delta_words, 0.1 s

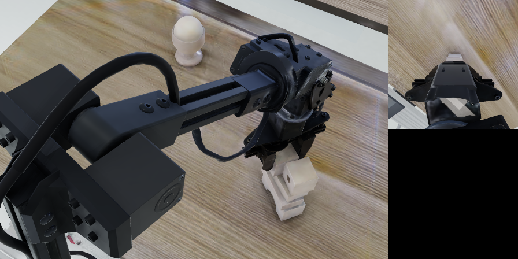R 103 518 294, 1 100 0, 93 -1 36, 29. Camera 602, 0 85 53, 100 0 0

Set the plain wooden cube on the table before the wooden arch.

R left 3 up 17 away 9 cw 1 close 12
